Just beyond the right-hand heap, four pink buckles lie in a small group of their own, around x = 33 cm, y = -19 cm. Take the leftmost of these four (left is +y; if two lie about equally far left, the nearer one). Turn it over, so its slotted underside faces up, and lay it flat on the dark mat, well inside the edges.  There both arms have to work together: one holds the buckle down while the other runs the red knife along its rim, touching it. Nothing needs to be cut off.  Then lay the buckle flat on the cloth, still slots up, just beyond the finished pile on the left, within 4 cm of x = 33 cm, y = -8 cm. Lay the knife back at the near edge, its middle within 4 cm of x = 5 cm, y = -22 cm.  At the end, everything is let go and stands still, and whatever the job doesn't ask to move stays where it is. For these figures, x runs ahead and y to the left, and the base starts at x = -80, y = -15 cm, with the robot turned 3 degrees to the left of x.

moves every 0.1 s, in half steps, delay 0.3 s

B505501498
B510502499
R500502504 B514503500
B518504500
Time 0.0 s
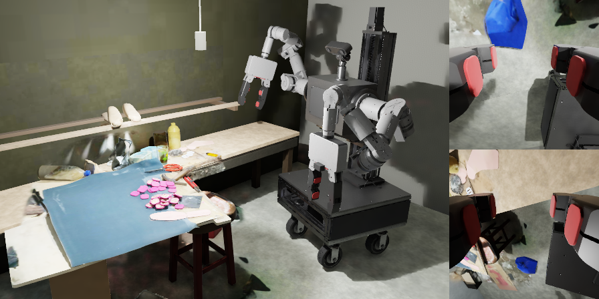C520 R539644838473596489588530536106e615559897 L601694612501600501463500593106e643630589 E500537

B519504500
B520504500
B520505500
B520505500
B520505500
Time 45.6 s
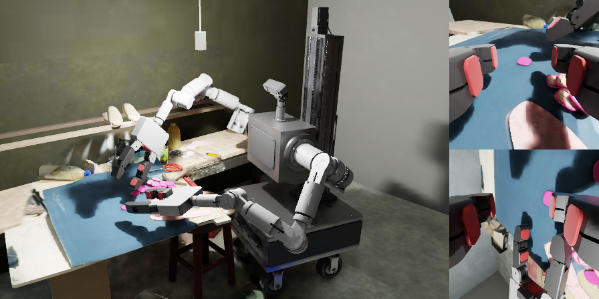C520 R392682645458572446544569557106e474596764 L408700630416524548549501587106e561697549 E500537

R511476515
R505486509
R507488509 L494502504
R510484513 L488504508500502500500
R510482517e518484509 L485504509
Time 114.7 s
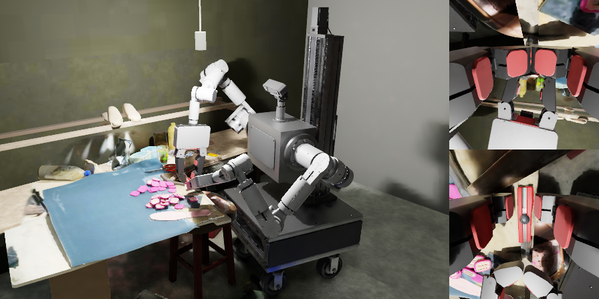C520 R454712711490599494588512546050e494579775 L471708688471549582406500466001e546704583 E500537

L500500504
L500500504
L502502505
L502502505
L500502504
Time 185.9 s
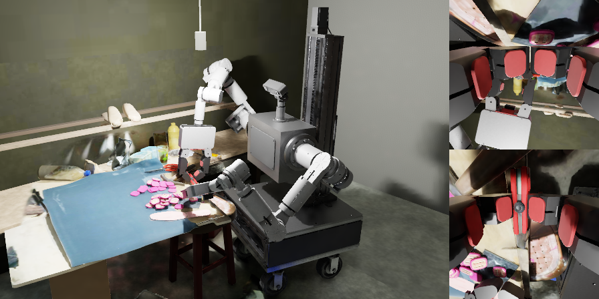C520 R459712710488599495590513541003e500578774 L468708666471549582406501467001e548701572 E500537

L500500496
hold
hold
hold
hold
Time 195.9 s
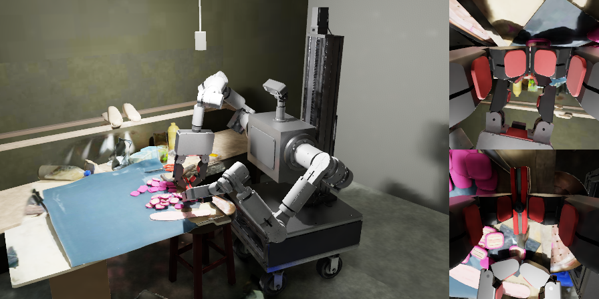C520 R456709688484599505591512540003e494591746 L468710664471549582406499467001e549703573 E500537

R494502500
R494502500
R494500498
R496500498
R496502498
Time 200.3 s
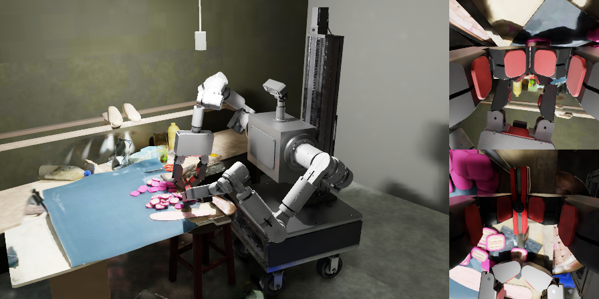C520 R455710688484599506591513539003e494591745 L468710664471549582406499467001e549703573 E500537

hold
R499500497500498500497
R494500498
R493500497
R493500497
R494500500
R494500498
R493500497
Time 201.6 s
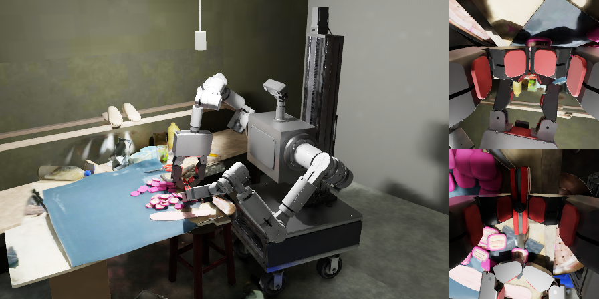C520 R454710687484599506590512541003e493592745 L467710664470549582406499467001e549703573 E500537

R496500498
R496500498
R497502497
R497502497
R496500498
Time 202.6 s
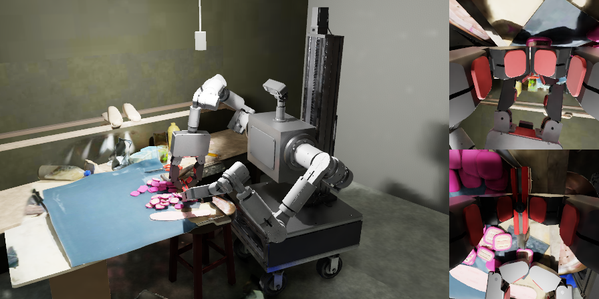C520 R451710685484599505591512540003e492594743 L467710664470549582406499467001e549703573 E500537

R497500497
hold
hold
hold
hold
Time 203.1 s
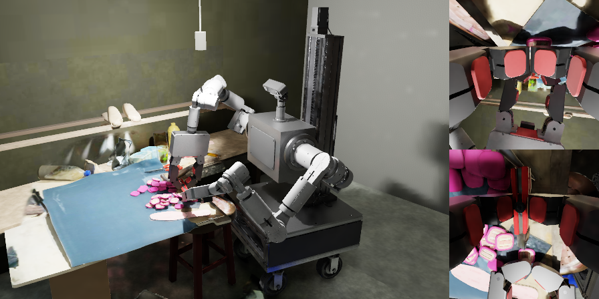C520 R450709685484599505591513541003e492594743 L467710664471549582406499467001e549703573 E500537

R498500504 L500496500
R500498506 L500490500
R503494514 L500482500
R506488522 L500478500
R502490516 L500484500
R504492517498500499497 L500490500
R506492522 L500492500
R507490525496500498497 L500492500
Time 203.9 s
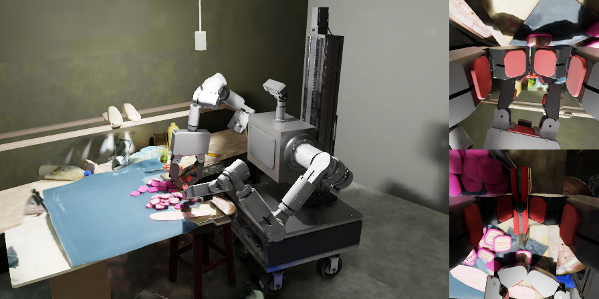C520 R451708688484599505591513541003e492592746 L468708664471550581406499467001e548701572 E500537

R507492525 L500492500
R506490526496500498497 L500492500
R506492526 L498492499
R505492524498500499497 L500492500
R507496525496498498497 L499494497504498502540
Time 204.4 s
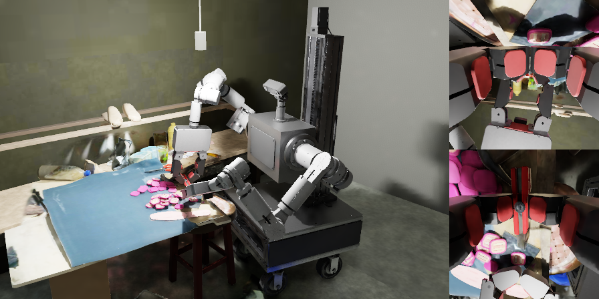C520 R453706693485599503590512541003e492587754 L468706664471550581406499467001e547700572 E500537

R506498526494498498497 L498498495506494502540
R505500526 L498500495506494502540
R505500524494500498497 L497498497504496502526
R504500521 L497498497504496502531
R503500519496500498497e507490529 L497498497504496502506e510518513
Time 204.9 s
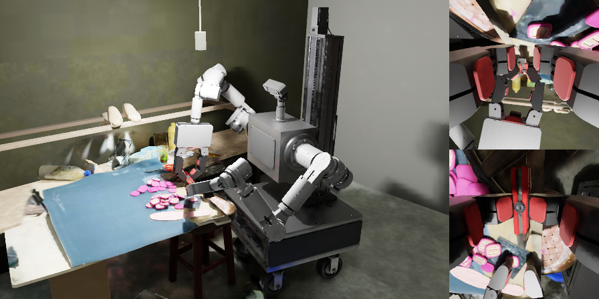C520 R455705700487599500590512541003e492583764 L468704664469548582406499465043e548702572 E500537

R504502517496498498497 L497500497504496502500e509518515
R504500517 L499500497
R503500514496500498497 L499500497503498503510
R502500512 L499498497
R501500509 L499500497502498501500
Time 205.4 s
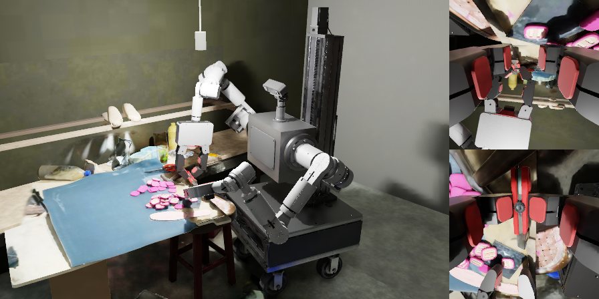C520 R457705705488599496590512541003e493581772 L467704662465545582408499461066e551705574 E500537

R500500504 L498500495506494502508
L497500492507490503500
L495502491507490503500
L494502493507492503500
L496502494507492503500
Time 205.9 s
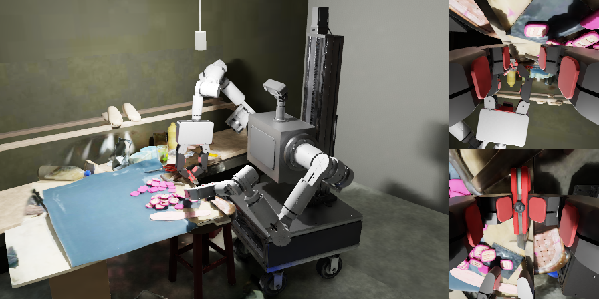C520 R457705708489599495591512541003e493580775 L467704662462541583409499459067e554709575 E500537

L498500495506494502506e521524522
L498500495506496502500e513516521
L498500495505496504500
L498500495503494503510
L497500497504494502500
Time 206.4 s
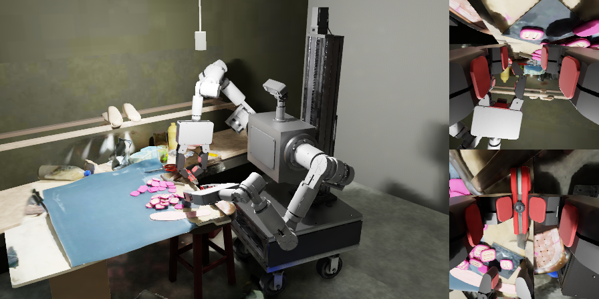C520 R457705708489599495591512541003e493580775 L466704660455536582412500452066e561715579 E500537

L497500497506496502500
L498502495506496502505
L498500495504496502500
L497500497504494502505
L497500497503494503500
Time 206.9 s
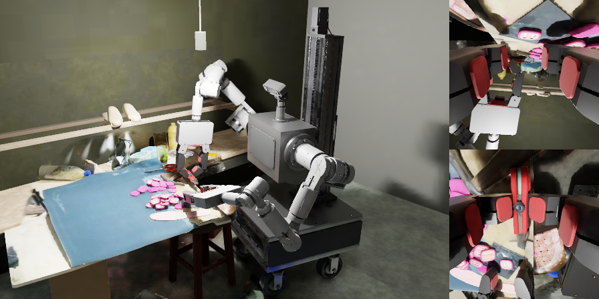C520 R457705708489599495591512541003e493579775 L466705658451531581414500448068e565719582 E500537

Re496472498 L498496495504494502500e527490533
Re499488502 L498496495506494502508e515500528
R502508501 L497498497506494502500
R502510501
R500506500e502508505 L500496500500498500508e491504496
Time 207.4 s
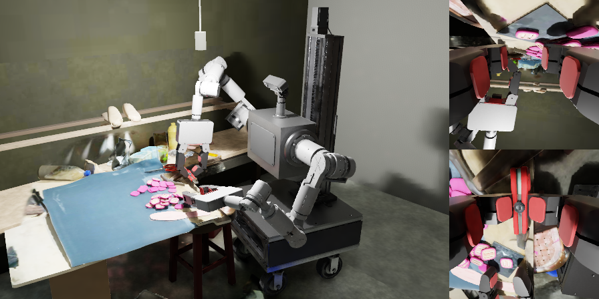C520 R457704707489599495590512541003e492575775 L465704657447527580416500445071e571718588 E500537

R500508500e504516506 Le485510489
R502506501e505522509 Le481516488
R500508500e505526509 Le480520490
R500508500e505526509 Le481520488
R500506500e507526509 L500502500500500500507e479520487
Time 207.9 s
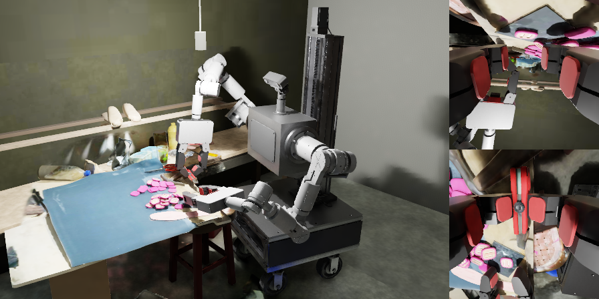C520 R457704707489599495590512541003e492572774 L465705657445526580418501443072e575717593 E500537

R500502500e507526509 Le479520487
Re506526511 Le479520487
Re507524509 L500502500500500500510e481520488
Re507524509 Le479520487
Re506524511 Le479520487
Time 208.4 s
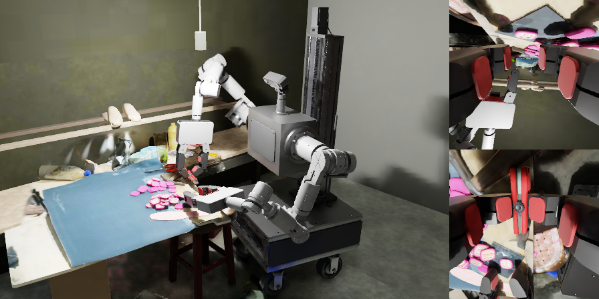C520 R457705707489599495590512541003e492572774 L465705657445526580418501443068e575717593 E500537

Re506524511 Le479520487
Re507524509 Le479520489
Re507524509 L500500500500500500505e479520489
Re506524511 Le479520487
Re506524511 Le481520488
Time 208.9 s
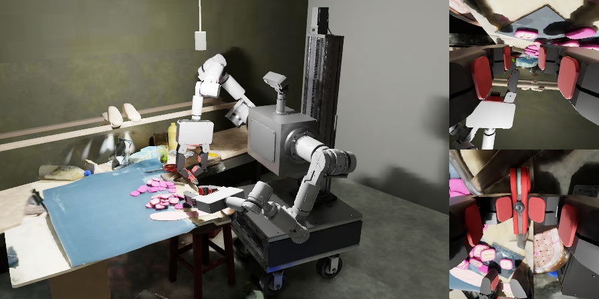C520 R457705708489599495590512541003e492572774 L465705657445526580418501443068e575717593 E500537

Re506524511 L500502500500500500509e479520487
Re507524509 Le479520487
Re507524509 Le479520487
Re506524511 L500500500500500500508e480518490
Re506524511 Le479518489
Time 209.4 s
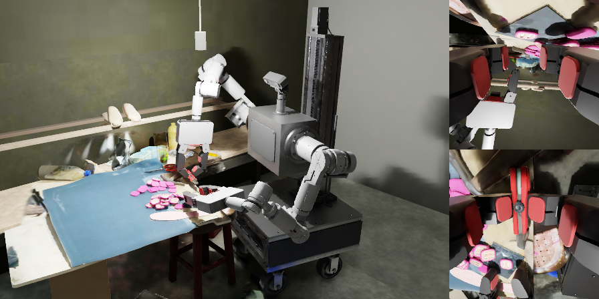C520 R457705708489599495590512541003e492572774 L465705657446526580418501443066e575717593 E500537

Re506524511 Le479520487
Re507524509 Le481520488
Re507524509 Le481520488
Re506524511 L500500500500500500507e479520487
Re506524511 Le479520487
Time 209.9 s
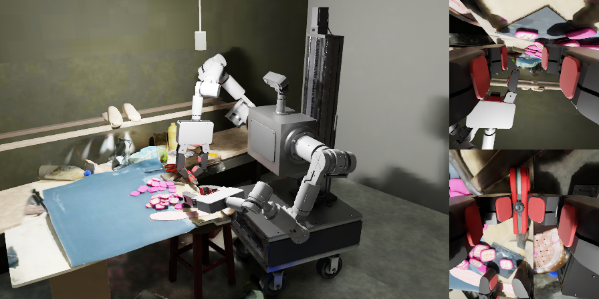C520 R457705708489599495590512541003e492572774 L465705657446526580418501443067e575717593 E500537

Re507524509 Le479520487
Re507524509 L500500500500500500509e481520488
Re506524511 Le481520488
Re506524511 Le481518488
Re507524509 Le481520488
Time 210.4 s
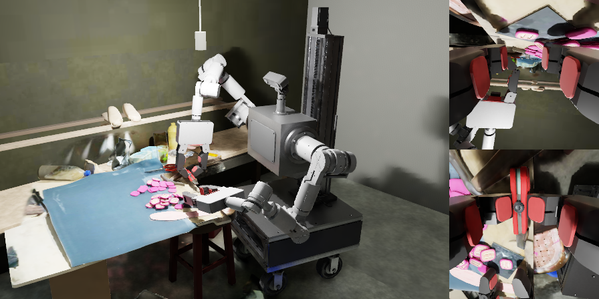C520 R457705708489599495590512541003e492572774 L465705657446526580417501444069e575717593 E500537

Re507524509 Le481520488
Re507524509 L500500500500500500507e480520490
Re506524511 Le480520490
Re506524511 Le481520488
Re507524509 L500502500500500500510e481520488
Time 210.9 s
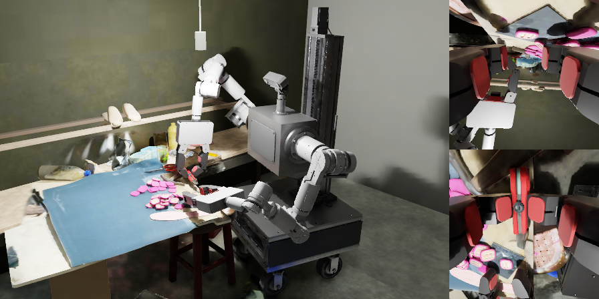C520 R457705708489599495590512541003e492572774 L465705657446526580417501444073e575717593 E500537

Re507524509 Le481520488
Re507524509 Le481518488
Re507524509 L500500500500500500506e481518488
Re506524511 Le480518490
Re506524511 L500500500500500500505e480518490
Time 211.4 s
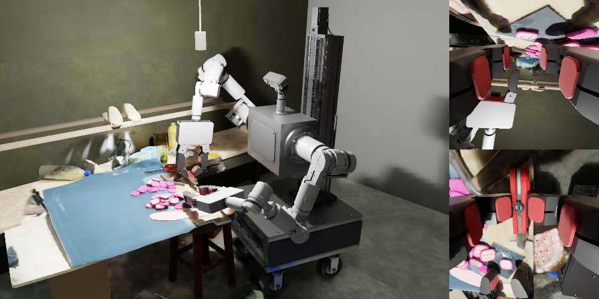C520 R457705708489599495590512541003e492572774 L465705657446526580417501444070e575717593 E500537

Re507524509 Le481520488
Re507524509 Le481518488
Re506524511 L500500500500500500508e481518488
Re507524509 Le481518488
Re507524509 Le481518488
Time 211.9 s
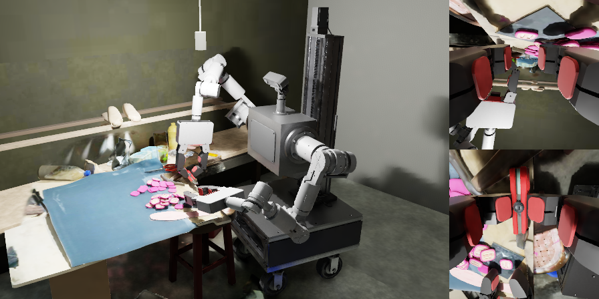C520 R457705708489599495590512541003e492572774 L465705657446526580418501443067e575717593 E500537

Re507524509 L500500500500500500508e479518487
Re506524511 Le481518488
Re506524511 Le479518487
Re507524509 Le479518489
Re507524509 Le479518487
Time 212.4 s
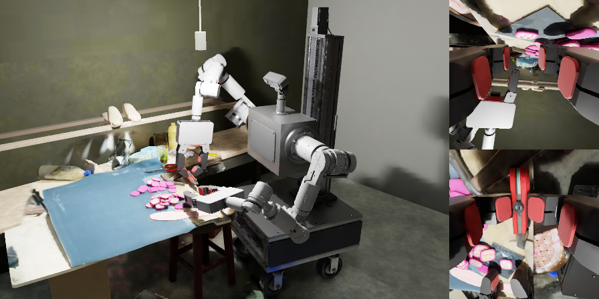C520 R457705708489599495590512541003e492572774 L465705657446526580417501444068e575717593 E500537

Re507524509 L500502500500500500507e479518487
Re506524511 Le479518487
Re507524509 Le479518487
Re507524509 L500500500500500500510e479518489
Re507524509 Le479518487
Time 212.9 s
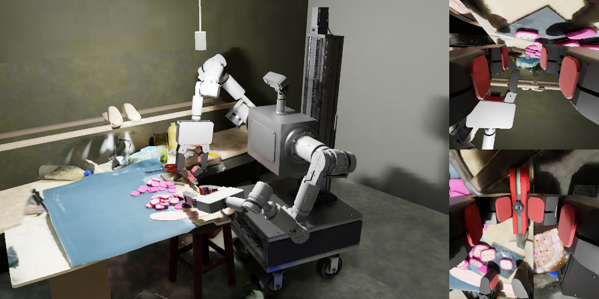C520 R457705708489599495590512541003e492572774 L465705657446526580417501443066e575717593 E500537

Re506524511 Le479518487
Re506524511 Le479518487
Re507524509 Le479518487
Re507524509 L500500500500500500505e479518487
Re506524511 Le479518487
